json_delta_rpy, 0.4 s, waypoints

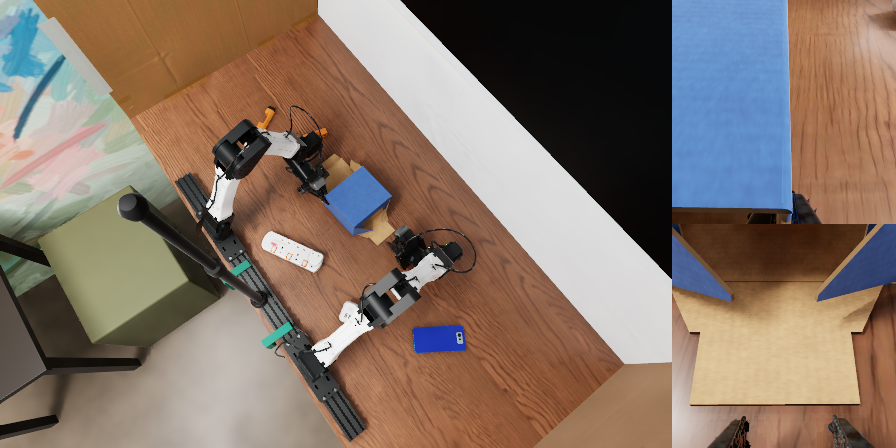R 437 -96 28, -5 85 -52, 100 9 4, 30. L 333 130 74, 8 -94 -34, -100 -8 -1, 2. Camera 56 -272 1349, 19 24 -95, 81 -59 1

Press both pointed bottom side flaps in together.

{"right": {"position": {"x": -4.4, "y": 0.6, "z": -15.7}, "rotation": {"roll": 0.4, "pitch": 2.2, "yaw": 0.0}}, "left": {"position": {"x": -4.8, "y": -3.8, "z": -2.9}, "rotation": {"roll": 0.3, "pitch": 0.8, "yaw": -0.8}, "grip": 0.00}}
